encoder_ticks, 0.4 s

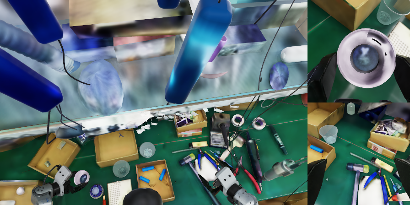R joints 15 -56 -89 -43 69 74 54, 191 -233 221, 78 47 -41, 54 -84 5, 82. L joints 5 82 26 9 -45 31 -79, 230 287 88, 39 -67 -64, -73 -64 23, 64. Camera 30 -29 1053, 49 -3 -87, -9 -100 -2
2223,1409,1040,1562,2835,2889,2663,82,2109,2984,2348,2155,1539,2395,1147,64

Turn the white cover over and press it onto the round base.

2137,1491,1164,1493,2806,2772,2647,82,2014,3084,2277,2136,1327,2530,1147,52
